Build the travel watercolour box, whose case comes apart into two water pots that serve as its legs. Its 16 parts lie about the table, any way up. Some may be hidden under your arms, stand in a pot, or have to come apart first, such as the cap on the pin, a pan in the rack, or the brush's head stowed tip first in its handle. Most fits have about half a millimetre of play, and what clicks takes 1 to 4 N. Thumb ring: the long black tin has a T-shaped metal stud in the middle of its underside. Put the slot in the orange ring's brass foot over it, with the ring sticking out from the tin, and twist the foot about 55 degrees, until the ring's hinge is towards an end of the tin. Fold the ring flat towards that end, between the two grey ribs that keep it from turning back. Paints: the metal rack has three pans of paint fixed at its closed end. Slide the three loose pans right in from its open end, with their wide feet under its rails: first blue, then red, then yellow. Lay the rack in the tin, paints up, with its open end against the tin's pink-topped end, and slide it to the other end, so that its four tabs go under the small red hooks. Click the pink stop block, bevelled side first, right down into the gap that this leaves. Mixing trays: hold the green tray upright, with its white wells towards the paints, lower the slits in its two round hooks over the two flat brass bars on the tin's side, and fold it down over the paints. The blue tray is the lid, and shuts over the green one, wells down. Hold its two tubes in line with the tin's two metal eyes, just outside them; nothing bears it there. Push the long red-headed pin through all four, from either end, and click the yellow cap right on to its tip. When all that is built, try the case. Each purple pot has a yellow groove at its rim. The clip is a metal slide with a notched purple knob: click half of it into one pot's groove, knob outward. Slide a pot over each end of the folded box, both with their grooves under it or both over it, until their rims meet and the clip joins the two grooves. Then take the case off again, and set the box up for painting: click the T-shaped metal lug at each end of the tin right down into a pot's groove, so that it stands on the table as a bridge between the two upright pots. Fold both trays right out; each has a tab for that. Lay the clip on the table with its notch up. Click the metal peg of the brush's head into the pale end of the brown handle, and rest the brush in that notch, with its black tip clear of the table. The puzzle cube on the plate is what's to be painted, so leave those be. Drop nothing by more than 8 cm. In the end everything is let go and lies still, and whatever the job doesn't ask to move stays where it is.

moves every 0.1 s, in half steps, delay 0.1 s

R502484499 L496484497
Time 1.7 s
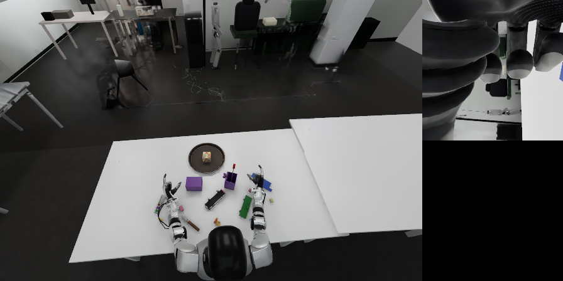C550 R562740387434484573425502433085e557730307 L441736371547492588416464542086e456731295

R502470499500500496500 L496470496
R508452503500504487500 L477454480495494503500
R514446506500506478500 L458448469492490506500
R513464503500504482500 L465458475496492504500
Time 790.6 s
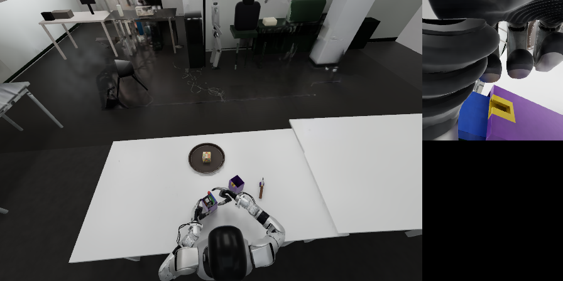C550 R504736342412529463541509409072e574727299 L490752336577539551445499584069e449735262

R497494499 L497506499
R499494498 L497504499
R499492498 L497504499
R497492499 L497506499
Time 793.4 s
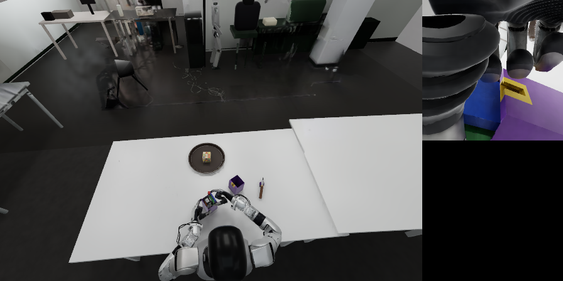C550 R499736340411525462541509409054e571729299 L490752336577539551445499584069e449735262

R498504501 L499506498
R498504501 L498504501
R498504501 L498504501
R500504500 L497506499
R500504500 L499506498
R500504500 L499506498
R500504500 L497506499
R498504501 L498504501
R500504500 L498504501
R500504500 L497506499
R498504501 L497506499
R498504501 L499506498
R500504500 L499506498
R500486500 L497506499
R498468501497500499490 L498504501
R497434504493500499490 L498504501
R496402504492498502490 L497506499
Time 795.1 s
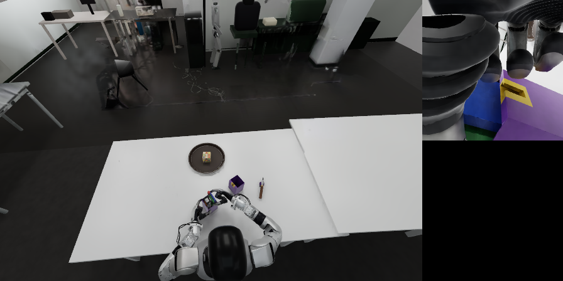C550 R499735340412529462541505409054e571727301 L490752335578539550446499584069e449735262

R495374503496496506490 L496506500
R496378502496498504490 L496504500
R501394502502500499490 L496506500
R506412504509500491490 L497506499
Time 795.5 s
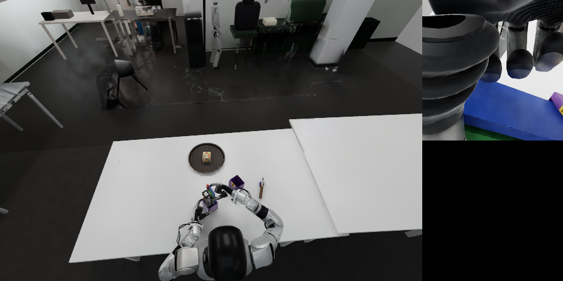C550 R498718341413529460543501410054e572719307 L490752335577539550446499584069e449735262

R511438508517502480490 L496506500
R515458513522502473490 L497506499
R513478509524500468490 L497506499
R513494509525500465490 L497506499
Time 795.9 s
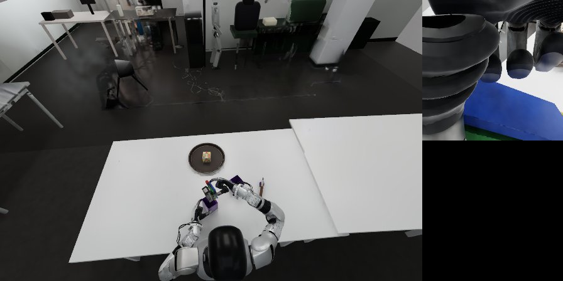C550 R499708342418544463543504410054e572710312 L490752335577539550446499584069e449735262

R516500514527502464490 L497506499
R516500514530502465490 L496506500
R514500515530502465490 L496506500
R514502515530502465490 L497506499
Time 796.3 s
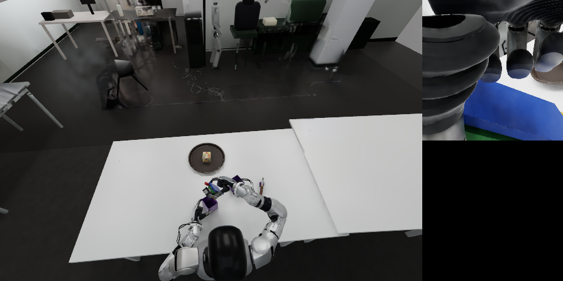C550 R502709344431566471545508411054e573702314 L490752335577539550446499584069e449735262

R516504519530504465490 L497506499
R520504522530504465490 L497504499
R519506520530504465490 L497506499
R517506521530504465490 L497506499
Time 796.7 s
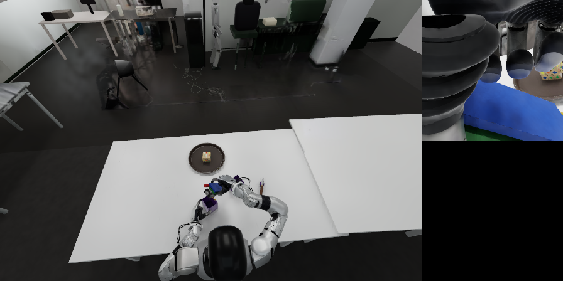C550 R504711345448584483547511413054e572696315 L490752335577539550446499584069e449735262

R516508519531504464490 L497506499
R517506521531504464490 L496506500
R516510519531504464490 L496506500
R517512521531504464490 L497506499
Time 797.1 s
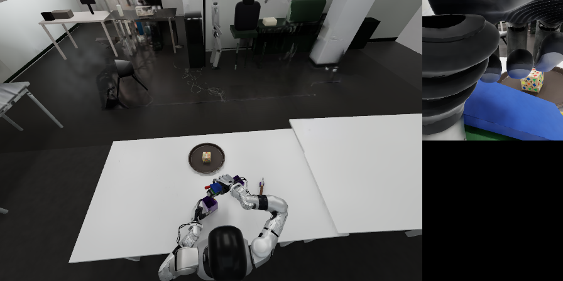C550 R507714347469595497550514415054e570690316 L490752335577539550446499584069e449735262

R517514521531504464490 L497506499
R516514523531504464490 L496506500
R512516521526504471490 L497506499
R511516517522504480490 L496506500
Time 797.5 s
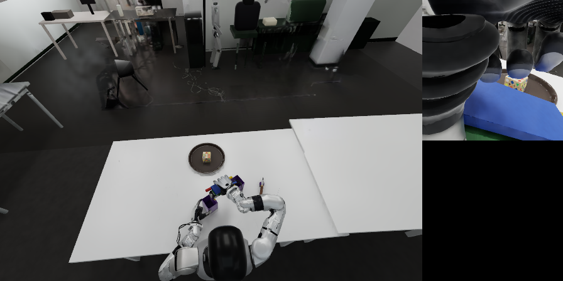C550 R508719349491599512554515417054e566687317 L490752335577539550446499584069e449735262

R508512516518504487490 L497506499
R505504515518502491490 L497506499
R504496516515502495490 L497506499
R503496514515502495490 L497506499
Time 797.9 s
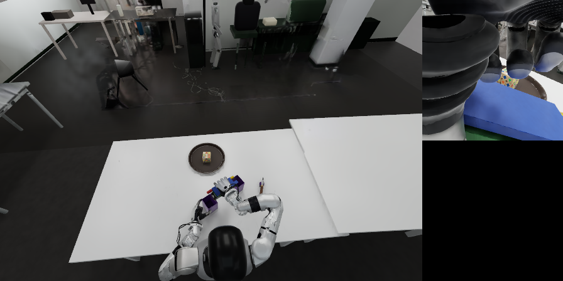C550 R510724349501598518555514418054e563686319 L490752335577539550446499584069e449735262

R500496513515502495490 L496506500
R501496515515502495490 L496506500
R501494515513502496490e493508504 L497506499
R500490513513502498490e498506501 L497506499
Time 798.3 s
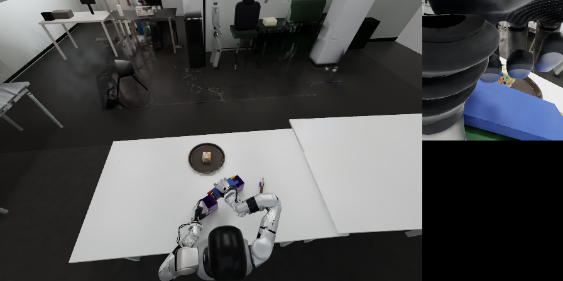C550 R510726349506597522556514419054e561687319 L490752335577539550446499584069e449735262

R498486514510502502490 L496506500
R500484513508502503490 L497506499
R499486512506502504490 L497506499
R499486512506502504490 L497506499
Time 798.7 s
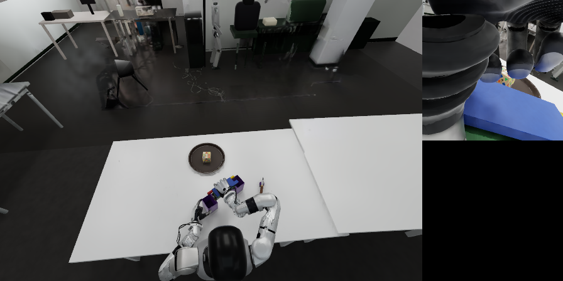C550 R510727350507597523557515419054e561688320 L490752335577539550446499584069e449735262

R501486511506502504490 L496506500
R500488509506502504490 L496506500
R499490507 L497506499
R498494505 L497506499
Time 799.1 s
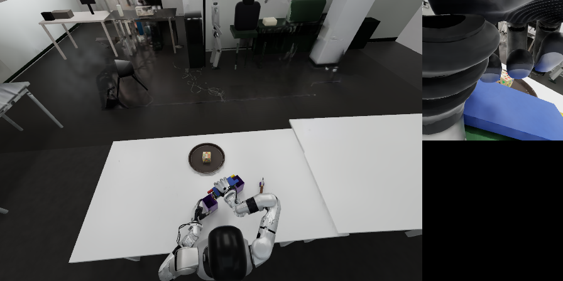C550 R510725351507596525556517419054e561688320 L490752335577539550446499584069e449735262

R498496501 L496506500
L496506500
L497506499
L497506499
R497504499499500498490 L497506499
R497510499500500496490 L496506500
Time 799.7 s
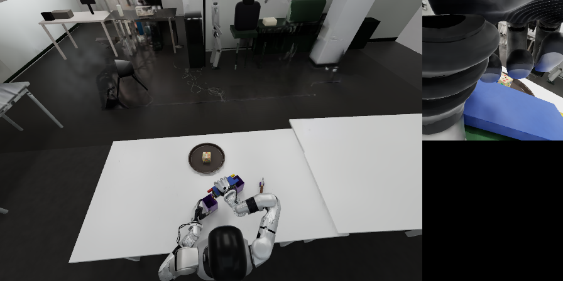C550 R510725351506596526555519419054e561688320 L490752335577539550446499584069e449735262

R497514499 L496506500
R501516502499502494490 L497506499
R501514502499502494490 L497504499
R500518500498502492490 L496504500
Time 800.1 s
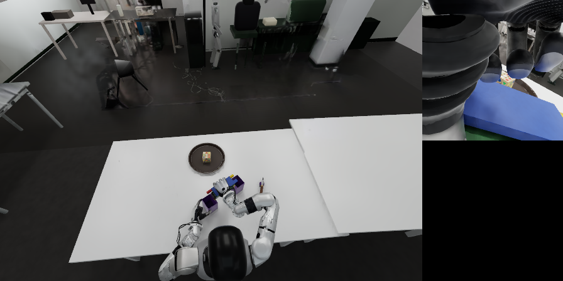C550 R509727351508596526557518419054e559688320 L490752335577539550446499584069e449735262

R503512501499502494490 L497506499
R503506501 L496506500
R505502502 L496506500
R505502502 L497506499
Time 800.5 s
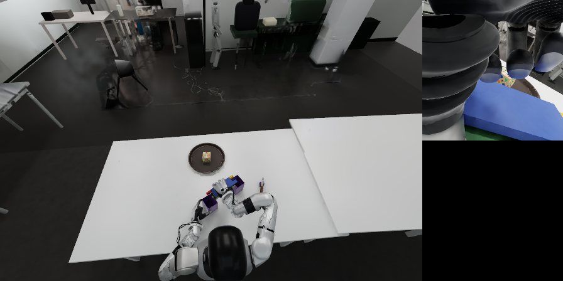C550 R509728350510596526557516419054e558689321 L490752335577539550446499584069e449735262

R504502503 L496504500
R504500503 L496504500
R503500501 L496506500
L496506500
L496504500
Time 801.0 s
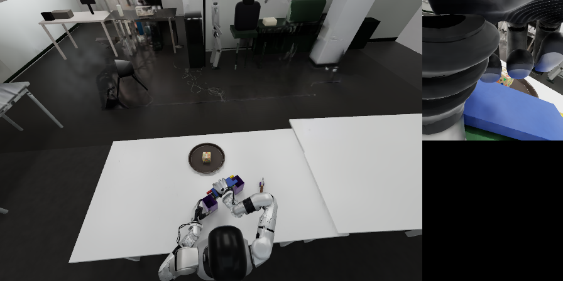C550 R509728351511596526556516419054e558688321 L490752335577539550446499584069e449735262

L496504500
L496506500
L496506500
L496504500
R502502499 L496504500
R504502498499502498490 L496506500
L496504500
L496504500
L496504500
L496504500
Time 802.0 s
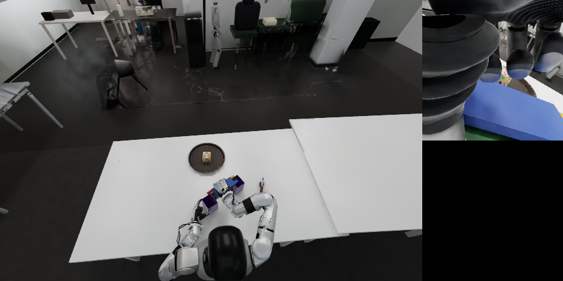C550 R510729351512596526556515418054e557688321 L490752335577539550446499584069e449735262

L496506500
L496506500
L496506500
L496506500
L497504499
L496504500
L496506500
L496506500
L496504500
R500502500 L496504500
R500504500 L496504500
R500504500 L496506500
R501504502 L496506500
R501504502 L496504500
R503506501 L496504500
R504504503 L496506500
R504504504 L496506500
R504504504 L496504500
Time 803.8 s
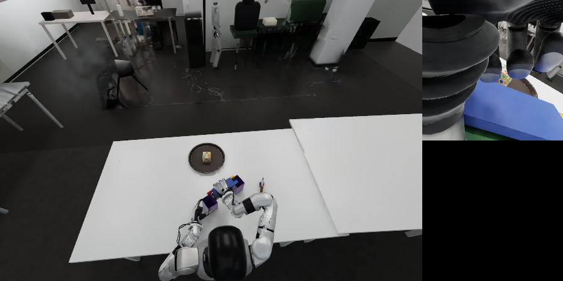C550 R510729351512596525556515419054e557689321 L490752335577539550446499584069e449735262

R504502504 L496504500
R504502504 L496504500
R504502504 L496504500
R504502504499502503490 L496504500
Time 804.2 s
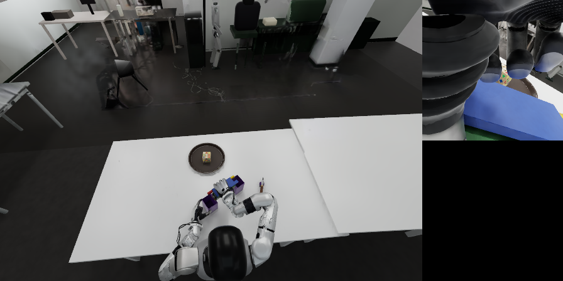C550 R510729351512596525556514419054e558689321 L490752335577539550446499584069e449735262

R504504504497502504490 L496506500
R502502504498502505490 L496506500
R502500504498500505490 L496504500
L496504500
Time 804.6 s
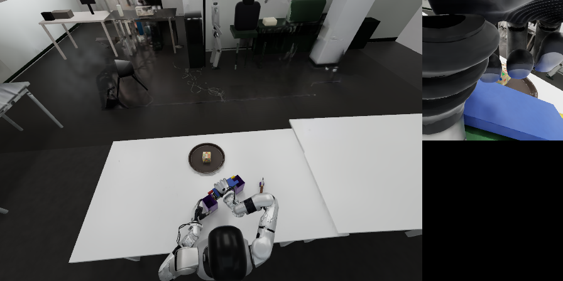C550 R511730351511596524556514418054e559689320 L490752335577539550446499584069e449735262

L496506500
L496506500
L496504500
L496504500
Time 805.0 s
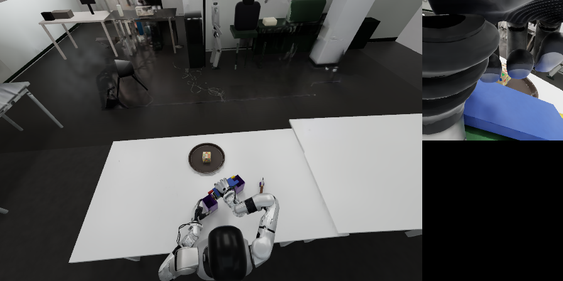C550 R511730352510597524555515418054e560690320 L490752335577539550446499584069e449735262

L496506500
L496504500
L496504500
L496504500
L496506500
L496506500
L496504500
L496504500
R499502498 L496504500
R499504498501500497490 L496504500
R499504498 L496506500
R499506498502498495490 L496506500
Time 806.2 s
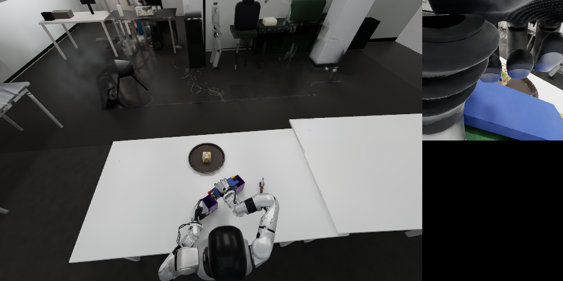C550 R511730352510597524555515418054e560690320 L490752335577539550446499584069e449735262

R499504498504498496490 L496504500
R499504498504498496490 L496504500
R498504496 L497506499
R498504496 L497506499
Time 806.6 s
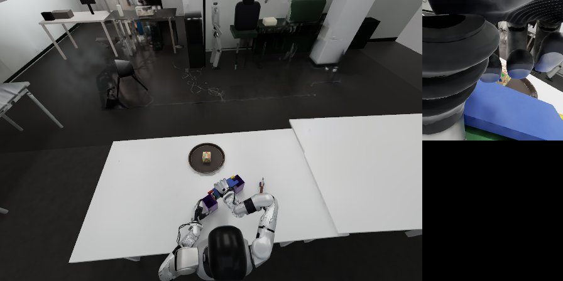C550 R511730352511596526555516418054e559690321 L490752335577538550445500584069e449735262

R497504495500500496490 L497506499
R497504495 L497506499
R496506496500498496490 L497504499
R496506496500496496490 L497504499
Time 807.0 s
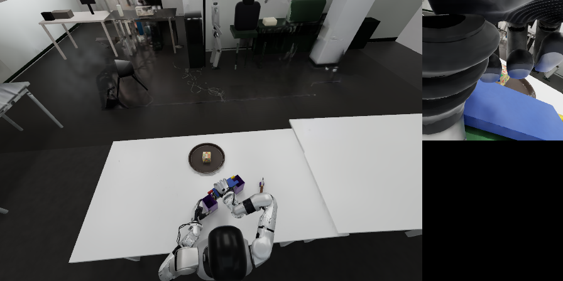C550 R511730352512596526554516418054e558690321 L490752335577538550445500584069e449735262

R496508496502496495490 L497506499
R497508495501496493490 L497506499
R497510495501498493490 L497504499
R497510495501498493490 L497506499
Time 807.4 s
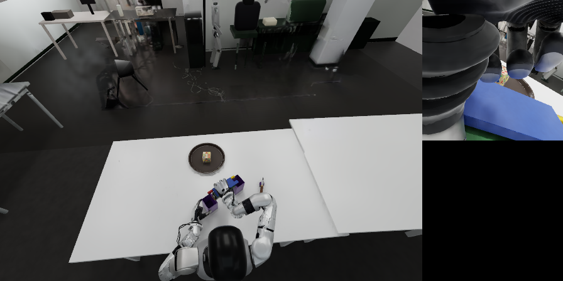C550 R511730352513595528555516418054e557690321 L490752336577538550445500584069e449735262

R500510496 L497506499
R499508494 L497506499
R496506493498494496490 L497504499
R496506493498496496490 L497504499
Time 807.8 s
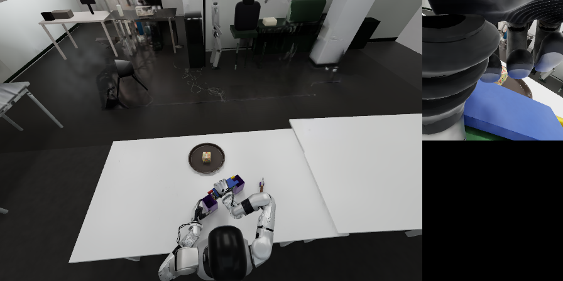C550 R511731352514595528554516418054e556690321 L490752336577538550445500584069e449735262

R496506493 L497504499
R500506496 L497506499
R500506496 L496506500
R500506496 L497506499
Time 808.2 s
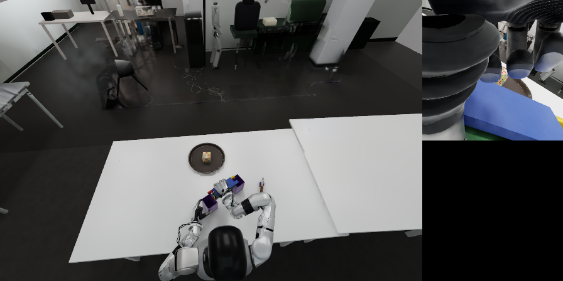C550 R511731352515595529555517418054e556690321 L490752336577538550445500584069e449735262

R500504496 L497506499
R501504497 L497504499
R501504497 L497504499
R498504496 L497504499
R498504496 L497506499
R501504497 L497506499
L497506499
L497504499
L497504499
L497504499
L497506499
R501502497 L496506500
R500502496497498499490 L497504499
R500504496 L497504499
R499498498500500500490 L497506499
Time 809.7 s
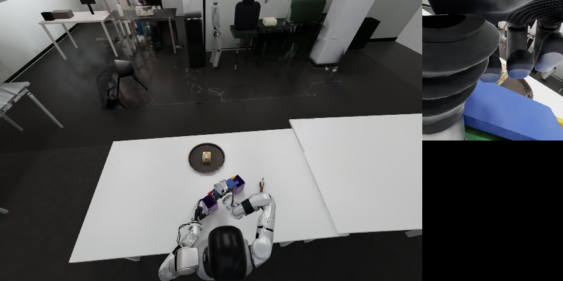C550 R511732351516595528555515418054e556690321 L490752336577538550445500584069e449735262

R499500498 L497506499
R499500498501500497490 L497506499
R499502498 L497504499
R499504498 L497504499
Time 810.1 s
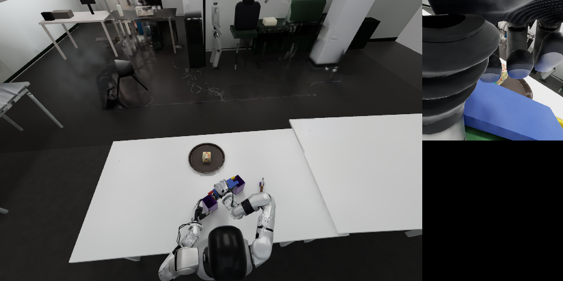C550 R511732351516595528555515418054e556690321 L490752336577538550445500584069e449735262

R499502498 L497506499
L497506499
L497504499
L496504500
L496504500
L497506499
L497506499
L497506499
L497504499
L497504499
L497504499
L496506500
L496506500
R499504498 L497506499
R499508498 L497506499
R499510498498498496490 L497506499
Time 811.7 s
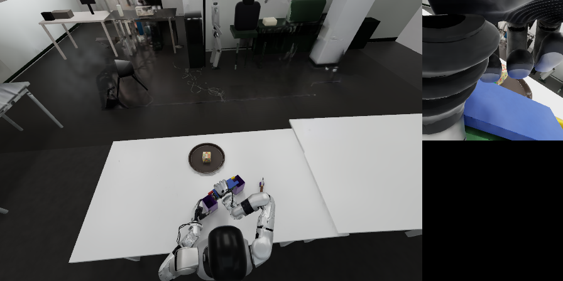C550 R511732351517594529555515418054e555690321 L490752335577538550445500584069e449735262

R499514498 L497504499
R499516498 L496504500
R498516496 L496504500
R498518496 L497506499
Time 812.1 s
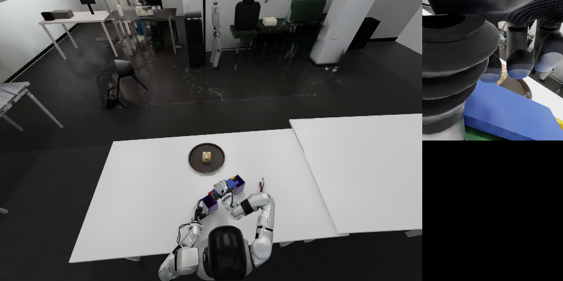C550 R511732351517594529555515418054e555690322 L490752336577538551445500584069e449735262

R498522496 L497504499
R500524496 L497504499
R501524493 L497504499
R503524492 L496504500
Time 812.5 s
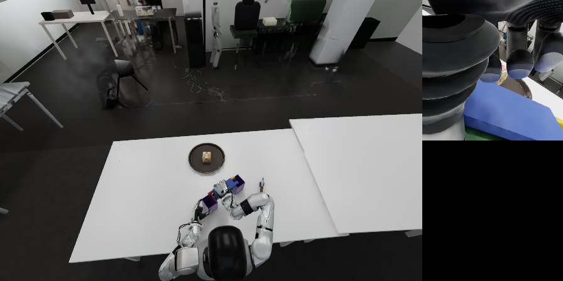C550 R511733351517594530555516418054e555691322 L490752336577538551445500583069e449735262

R503526492494498496490 L497504499
R502528490494498496490 L497504499
R504530489494498496490 L497504499
R504528489494498496490 L497504499
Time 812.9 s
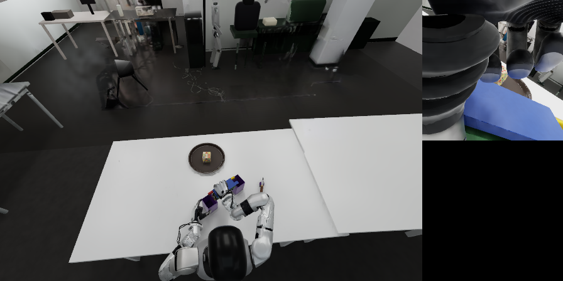C550 R511733351516594531555518418053e555691322 L490752336577538551445500583069e449735262

R502528490493498495490 L497504499
R502528490493498495490 L497504499
R503528492491500495490 L497504499
R503526492491498495490 L497504499
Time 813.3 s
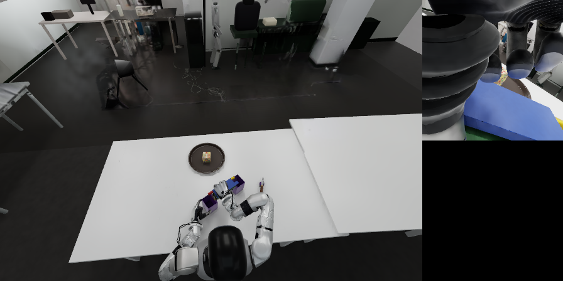C550 R511733351516593532555519419053e555691322 L490752336577538551445500583069e449735262

R502526490491498495490 L497504499
R502526490491498495490 L497504499
R502526490491500495490 L497504499
R502526490491500495490 L497506499
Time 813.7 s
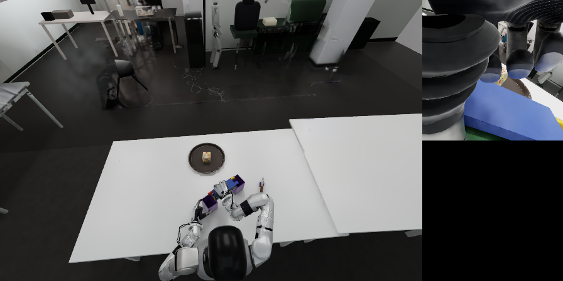C550 R511733351516593532555518419053e555691322 L490752336577538551445500583069e449735262

R503526492491498495490 L497506499
R502526490491498495490 L497504499
R502526490491498495490 L497504499
R505526491491500495490 L497504499
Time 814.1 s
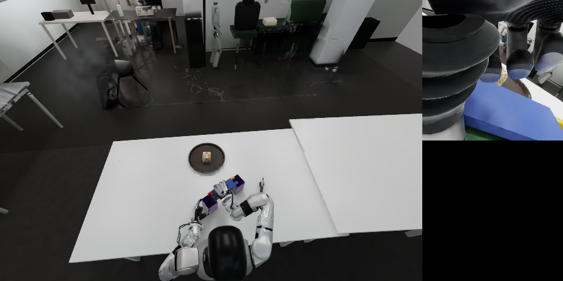C550 R511733351516593532555518419053e554692322 L490752336577538551445500583069e449735262

R505526491491500495490 L497504499
R502526490491500495490 L497504499
R502526490490500494490 L497504499
R503526492488498490490 L497504499
R505526491488498488490 L497504499
R504528489487500487490 L497504499
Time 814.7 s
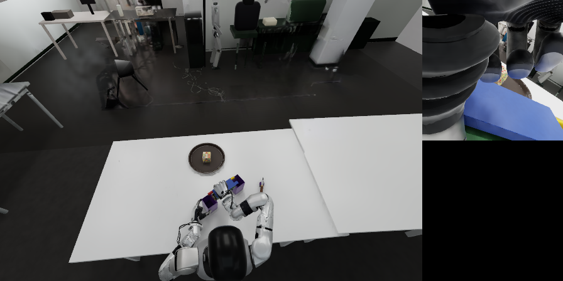C550 R511733351517593531555517419053e554691322 L490752336577538551445500583069e449735262

R505528488487500487490 L497504499
R505528488487500487490 L497504499
R505528488489498487490 L497504499
R505530488489498487490 L497504499
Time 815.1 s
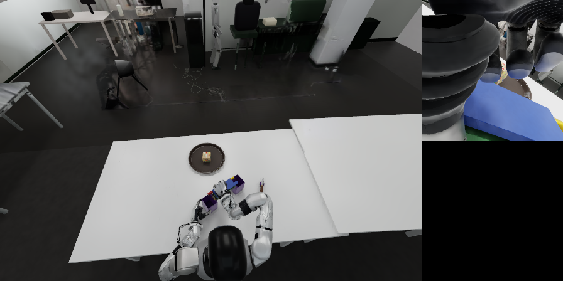C550 R510734352520593530556514418053e553690322 L490752336577538551445500583069e449735262

R505530488490498489490 L497504499
R505530488488500490490 L497504499
R505530488489500492490 L497504499
R507530488489500492490 L497504499
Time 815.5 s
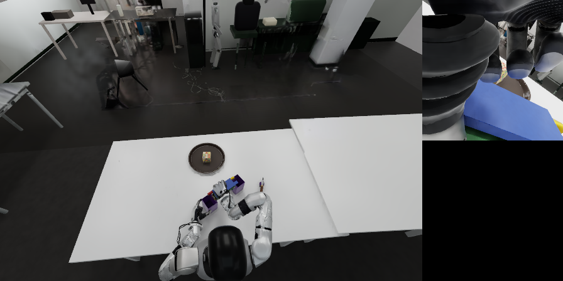C550 R510734352522593530556513418053e552690322 L490752336577538551445500583069e449735262

R505530488489498492490 L497504499
R505530488488498493490 L497504499
R507530488488498493490 L497504499
R506530486488498495490 L497504499
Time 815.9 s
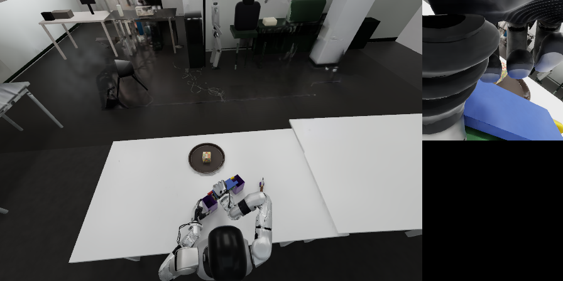C550 R510734352523593530556513418053e552690322 L490752336577538551445500583069e449735262

R506530486488500495490 L497504499
R505528488490500494490 L497504499
R505528488490500494490 L497504499
R505528488490498494490 L497504499
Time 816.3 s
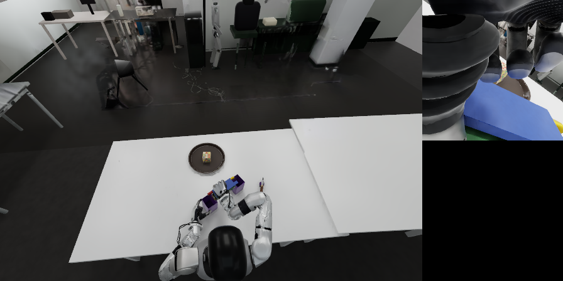C550 R510734352523593530556513418053e552690322 L490752336577538551445500583069e449735262

R505528488488498495490 L497504499
R505528488488498495490 L497504499
R505528488488500495490 L497504499
R505528488490500494490 L497504499
R505528488490500494490 L497504499
